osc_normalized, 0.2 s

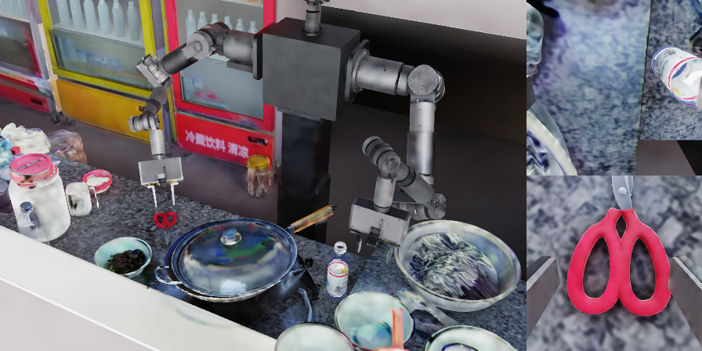R 347 -398 70, 44 38 -82, 66 -75 1, 54. L 459 417 257, 2 -2 -100, 1 -100 2, 80. Camera 1718 737 1381, -73 -39 -56, -47 88 0

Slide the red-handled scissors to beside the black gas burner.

[0.004, -0.009, -0.008, 0.018, -0.001, -0.016, -0.36, 0.000, 0.000, 0.000, 0.000, 0.000, 0.000, -1.00]
